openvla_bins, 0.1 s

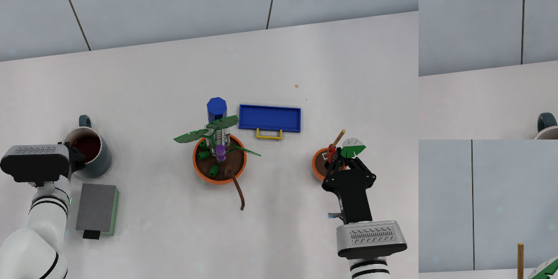R 236 24 946, -8 -87 49, 100 -9 1, 5. L -278 15 1017, -13 -48 87, 99 -4 12, 7. Camera 1030, 0 -35 -94

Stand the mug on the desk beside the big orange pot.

128 128 130 128 128 128 0 128 128 128 129 128 128 0
